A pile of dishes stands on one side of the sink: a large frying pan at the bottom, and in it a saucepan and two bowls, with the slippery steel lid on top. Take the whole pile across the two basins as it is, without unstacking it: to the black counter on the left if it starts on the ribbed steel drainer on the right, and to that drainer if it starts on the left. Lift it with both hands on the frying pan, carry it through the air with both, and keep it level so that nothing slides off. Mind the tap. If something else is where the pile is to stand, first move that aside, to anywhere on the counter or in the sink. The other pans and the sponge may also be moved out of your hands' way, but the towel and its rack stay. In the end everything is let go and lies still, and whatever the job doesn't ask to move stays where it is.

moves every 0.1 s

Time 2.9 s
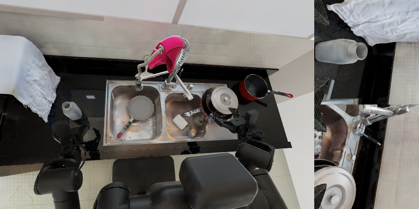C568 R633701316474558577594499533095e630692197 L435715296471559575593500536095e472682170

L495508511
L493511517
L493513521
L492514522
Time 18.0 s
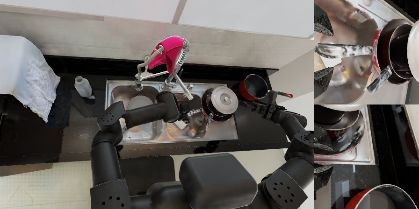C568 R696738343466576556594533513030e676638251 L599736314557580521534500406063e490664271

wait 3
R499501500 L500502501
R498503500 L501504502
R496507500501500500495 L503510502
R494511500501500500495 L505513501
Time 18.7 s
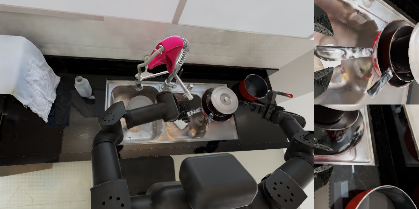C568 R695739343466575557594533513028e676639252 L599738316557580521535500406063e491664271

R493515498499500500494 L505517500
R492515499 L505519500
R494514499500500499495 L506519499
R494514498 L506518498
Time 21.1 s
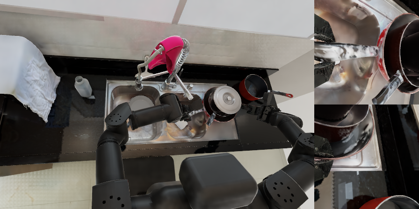C568 R690741340466577554594533512004e678637248 L603742315556580520534500406036e496665271

R499486509 L504487506
R499489509 L504490506
R499491508 L504492505
R499491508 L504492505
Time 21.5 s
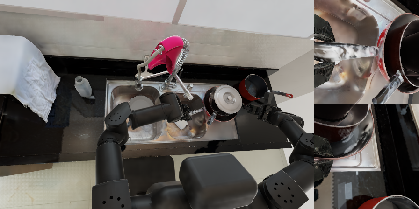C568 R691740341466577554594533513004e678636248 L603741315556580520534500406036e496665271

R499492507 L504492505
R499494505 L504494503
R499497503 L503496501
R499499501 L503497500
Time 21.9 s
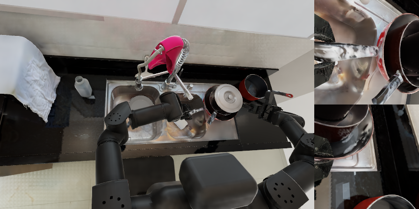C568 R691738342466576556594533513004e679636248 L604740317557580521535500406036e496664272

L502498500
L502498500
L502498500
L502498500
L502499499
L502499499
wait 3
R498500499 L501499499
R498500498 L500499498
R496500497 L498499496
R493500496 L496500495
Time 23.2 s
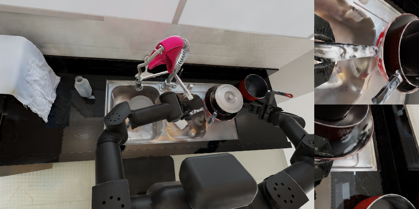C568 R691738341466576556594532513004e679635246 L604739316557579521534500406036e495664271

R490499492 L493501491
R488499489 L491500487
R485498484 L488499482
R482497481 L486499479
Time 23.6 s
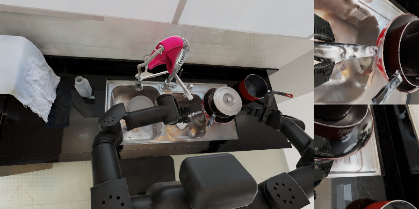C568 R687738336467576556594532512004e682632240 L600738311557579522535501406036e489666270

R479497477 L483499475499499500490
R477496475500498500496 L481499472
R475496472 L480499470
R474496471 L479498469
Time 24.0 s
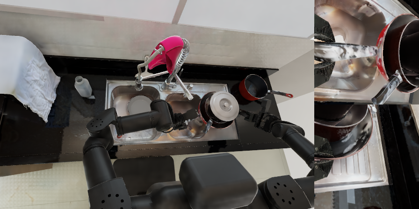C568 R678736327467576556594532513004e685627230 L592737300557579522536500407036e480669265

R481498480 L486500478
R480500479 L485501478500500501490
R474499475500498500497 L479500473
R477501476499497501497 L482502476499500501490
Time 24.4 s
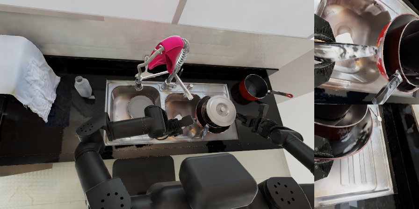C568 R671735320466575556594532514004e687624223 L585735292556579523536501407036e472670260

R476501477499497501497 L481502477
R471499478 L476500476499499500490
R474501479 L479502478e480506480
R473501480 L478502479e480505478
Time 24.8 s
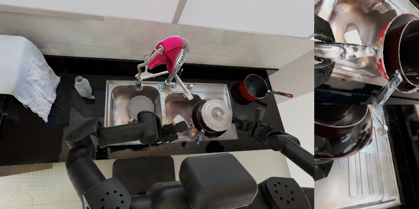C568 R663734313466575556594532515004e687622218 L577735284557579523537500407036e463671254

R467500480499498500497 L473501477500499500490
R470501481499497500497 L475503479
R469501482499497501497 L475503481499499501490
R464501483e500495501 L470503481
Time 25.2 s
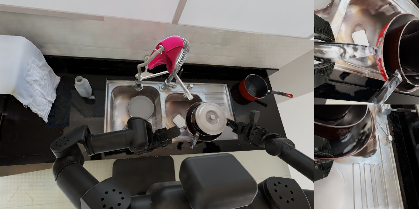C568 R652733308465575555593532516004e687620215 L566734278556579524539501408036e453669247

R467502484e500495503 L472503483
R465502485499497500497 L471504484499499501490
R461503485499497500497 L467504483
R463501488499497501497 L469504486
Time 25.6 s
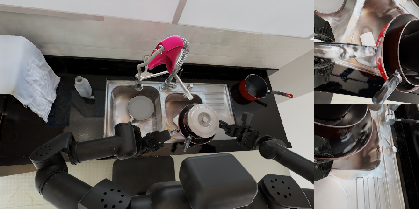C568 R640733305464576555593532517004e687620216 L555734273556579525540500408036e442663238

R463501489499497501497 L469504487499499501490e478485472
R459501490499497501497 L465504486499498501490e477481468
R461502491500497501497 L467505487
R461501492500497501497 L467505489
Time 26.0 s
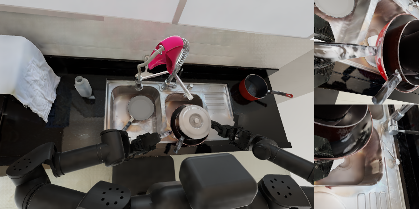C568 R629733303463576554593532518004e687622219 L544734271556579526541500409036e434656229

R458501492500497500497 L464504488499498501490
R460501492499496500497 L467504488
R461501491499496501497 L467505488
R458500492500497501497 L464504489499499501490
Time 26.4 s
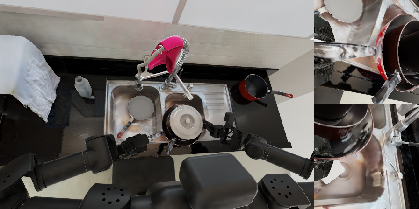C568 R614734303462576553593532521003e686626225 L530733269556578527543501410036e427643218

R460499493500497501497 L466505489499498502490
R460500492499497501497 L467506488498498502490
R458499493500497501497 L464505488
R460499493500496501497 L466505490499498501490
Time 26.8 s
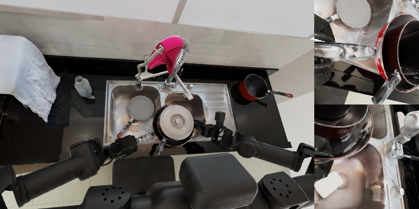C568 R600734303461576552592532522003e684632233 L517733267555579529545501411036e424631210

R460499492500496501497 L466505488
R457499493500497501497 L463505488498498501490
R459498493500497501497 L465505489498498502490
R460498493500496501497e488523516 L465505489498498502490
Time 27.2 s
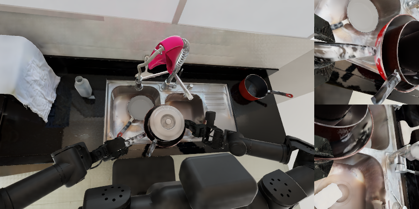C568 R587734302460576551592532524003e680638242 L505734265554579529547501412036e423621205

R457497494501496501497e486525516 L463504490
R460498493500497501497 L465505489499498502490e502477497
R460499492500497501497 L466505488e502479499
R458498493500497501497 L463505488498498501490
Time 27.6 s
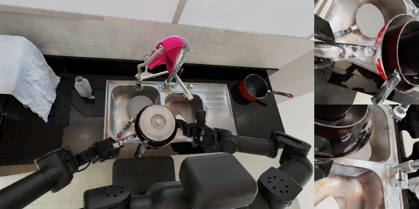C568 R573734302460577550591531526003e675647248 L492734263554579531549501413036e424613203

R460497493500497501497 L465504489
R460496494501497501497 L466504490
R458496495501497501497 L463504490499498501490
R460497495501496502497e477523511 L466504489
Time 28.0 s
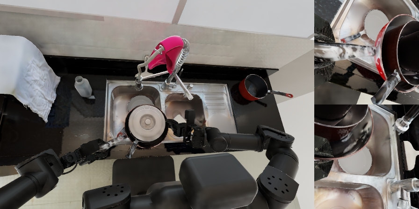C568 R560734302459577549591531527003e666654256 L479734261553578532550501413036e425609201

R460496494501496502497e476523509 L466503489
R458496494501497501497 L464503489498498502490
R460496494501497501497 L466504489498498502490
R460496494501497501497 L465504489
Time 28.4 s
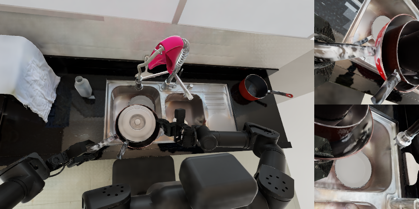C568 R547735301458577548590531529003e657662261 L467734260553579532551501414036e425607200

R457495494501497501497 L463503488499498501490e500496504
R460495494501497502497 L466503489e500496505
R460495494501497502497e471518505 L466503489498498501490
R458495495501497501497e467519504 L464503489
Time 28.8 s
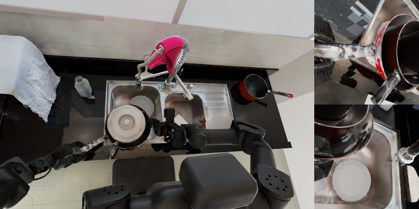C568 R533735301456577547590532531003e646667265 L454734258552579533553501415036e425607201

R461495494501497501497 L466503489499498501490
R461495494501497501497 L467504489
R459496494501497501497 L465504488498498501490
R461495495501497501497 L467503490498498502490
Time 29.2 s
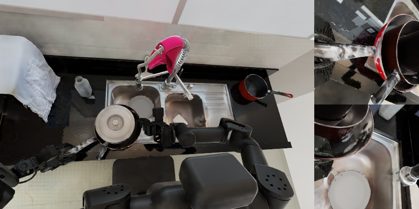C568 R519735301455577546589532533003e633672267 L441734256551579534555501416036e425609201

R461494495501497501497 L467503490499498501490
R459494495501497501497e465511498 L465504490499498501490
R464495495502498501497e470510496 L469504490
R464496494501498502497 L469505490499498501490
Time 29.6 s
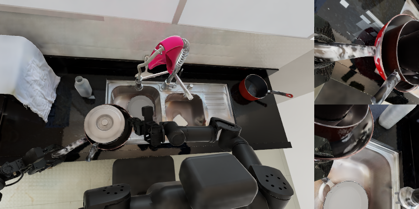C568 R507735301455577545588532535003e622675268 L429734254551579536556501417036e424613202

R460498494501497501497 L466506488
R467497494501497501497 L472505489498498502490
R468497494502497501497 L473505490498498502490
R463499494501497501497 L469506489
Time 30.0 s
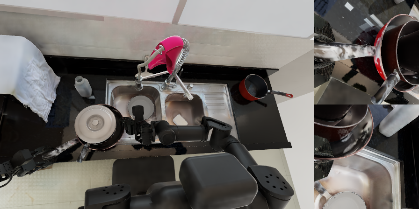C568 R495737301454577544588532536003e612676268 L419736252550578537558501419036e424620203

R461498493499497506497 L467508488498498501490
R464498493496497512497e487509488 L470508489498498502490
R469499492495497514496e493512486 L474508489
R472498491494498513495 L477507489
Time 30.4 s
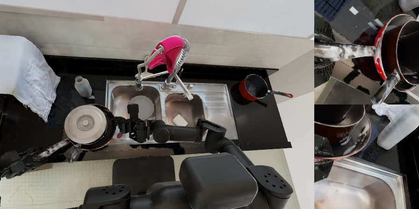C568 R484739301442571539581546536007e606678265 L409737251549579538560501420036e424629204

R481497491497499508494 L485505490
R483497493497499509493 L487505491498499501490
R481497493496498511493 L486506491
R484497492497498508492 L488506492
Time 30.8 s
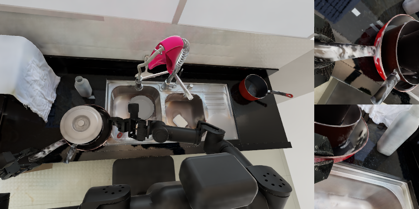C568 R479740301434566535575558533010e606680263 L404739251549579538560501420036e424635205

R486498492497498508491 L490506491
R486497492496498509491 L490505491
R488498492496499508490 L492506491
R490497492498499506490 L494505492
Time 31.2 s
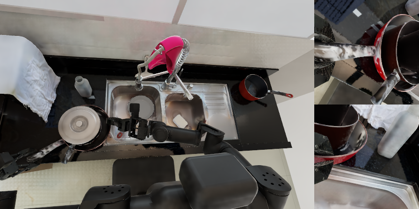C568 R476741301427561532569566530012e606681261 L402740250549579538560501420036e425639206

R491497492499498504490 L494505492
R490497493500498504490 L493505492
R491498493500498503490 L494505492
R492499492 L495504491
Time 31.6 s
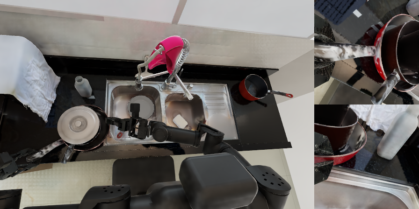C568 R475742301425558532566569530012e606682261 L401741250549578539560502420036e426642206

R494500491 L496504491
R495500491 L497504491
R495500491 L497503491
R495500491 L497502491
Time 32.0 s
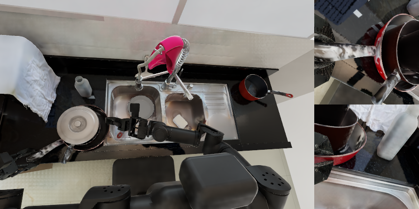C568 R475742301425558531566569530012e605682261 L401742250548578539561502420036e426644206

R496500491 L498502491
R496500491 L498502491
R496500492 L498501493
R496500492 L498501494
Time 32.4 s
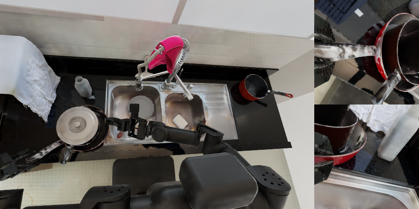C568 R474741300424558531565569530013e605682261 L400742249548579538560501420036e426643206

R498500494 L499501496
R498500495 L499500498
R499500496
R499500497
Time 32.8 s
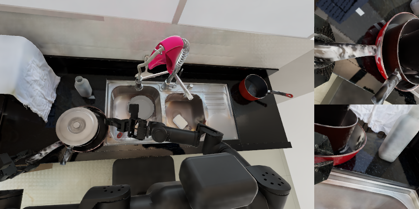C568 R474741300424558531565569531013e605682260 L400742248548580537560500420036e426643206

R499500497
R499500498
R499500498
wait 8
R500500499500500500514
R500500499500500500514
R500500499500500500511
R502502500
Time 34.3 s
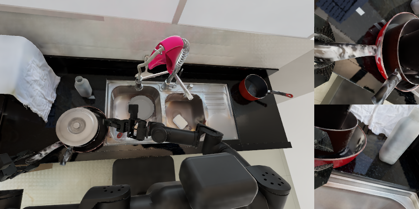C568 R473740299424557530564570531025e604682260 L400742248548580536560500420036e426643206

R502503501
R503503501
R503503501
R503501502 L500500501501499500530
R504499502 L500500501500499500530
R507494504 L499501499500499500526
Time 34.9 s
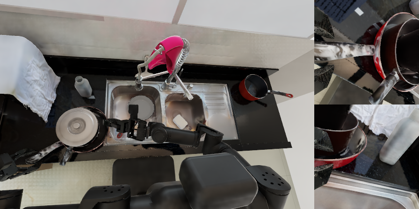C568 R473740298424557530564570531025e605682261 L400742249548579538561501420058e426643206

R509489507 L497500499500499500511
R511485510 L500498497
R513484512 L501494498
R519484513 L498481500
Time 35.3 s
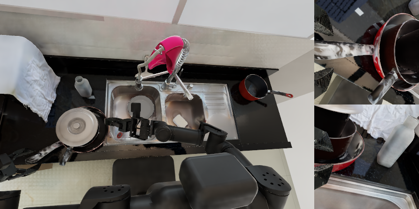C568 R476733298423557529564570531025e610681262 L401740248549579537561500421064e425640205

R525484513 L498474501
R532484513501502499513 L497470503
R534486512501502499513 L499473502
R529489512500501499510 L499478502
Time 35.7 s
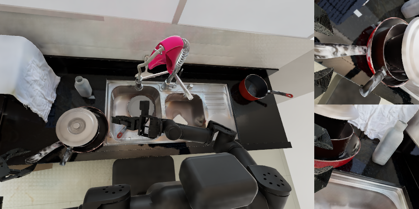C568 R486726300423557529564570531036e620679263 L400730248548579537561500421064e424628204

R525492511500501499514 L499482502
R522493511501502499512 L500485502
R519496509501502498508 L499487501
R516497508 L499490501
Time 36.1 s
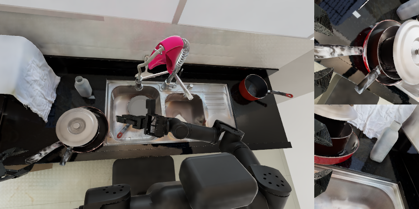C568 R493722301423557530564570531048e627678264 L400724248548579537561500421064e424622203

R514497508 L499492501
R512498508 L499493500
R511499508 L499494500
R510500507 L499495501
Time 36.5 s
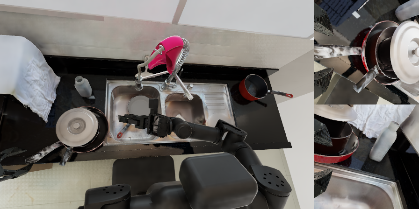C568 R495721301423557530564570531048e630677264 L400722248548579537561500421064e424620202

R510500508 L499495501
R509500508 L500495500
R509499508 L499495500
R508500507 L499497501
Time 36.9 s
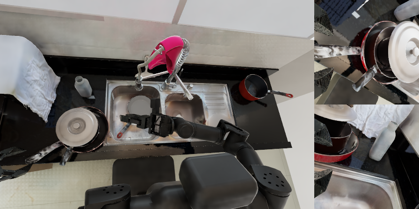C568 R497720301423557530564570531048e631676264 L400720248548579537561500421064e424618202

R506502507 L499498501
R505503507
R504502506
R504502506
R504502507
R504502506
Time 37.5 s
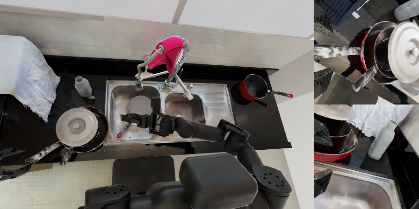C568 R498720302424557531565570531048e632676264 L400720248548579537561500421064e424618202

R503502503
R501501501
hold
hold
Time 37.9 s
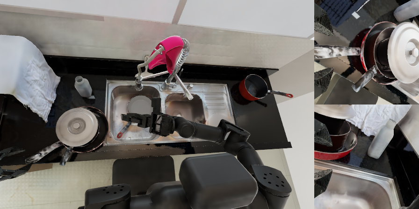C568 R499720303424558531565569531048e632676264 L400720248548579538561500421064e424618202

hold
hold
hold
hold
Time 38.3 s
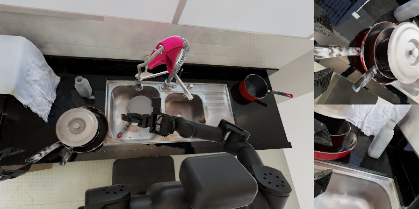C568 R499720303424558531565569531048e632676264 L400720248548579538561500421064e424618202

hold
hold
hold
hold
